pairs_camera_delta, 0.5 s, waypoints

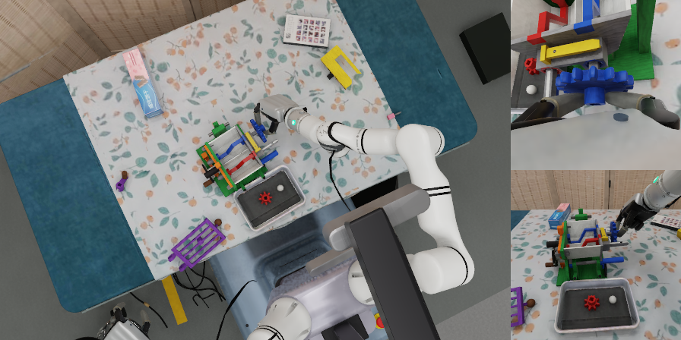R 20 -122 1303, -40 61 68, -51 -77 39, 19, tips -11 75 129, -9 119 135, -17 87 82, -34 86 77, -53 91 74. L -331 376 1198, -10 -51 85, -79 -48 -38, 47, tips -5 61 135, -4 129 143, 7 85 85, 25 87 81, 44 93 78. Camera 1385, 0 -11 -99

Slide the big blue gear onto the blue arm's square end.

R: position x=-3 y=+2 z=-1 rotation rx=-0.2 ry=-0.3 rz=-0.1 grip=-19 thumb thumb_x=+0 thumb_y=+0 thumb_z=+0 index index_x=+0 index_y=+0 index_z=+0 middle middle_x=+0 middle_y=+0 middle_z=+0 | L: position x=+0 y=+0 z=+0 rotation rx=+0.0 ry=+0.0 rz=+0.1 grip=+6 thumb thumb_x=+0 thumb_y=+0 thumb_z=+0 index index_x=+0 index_y=+0 index_z=+0 middle middle_x=+0 middle_y=+0 middle_z=+0 little little_x=+0 little_y=+0 little_z=+0
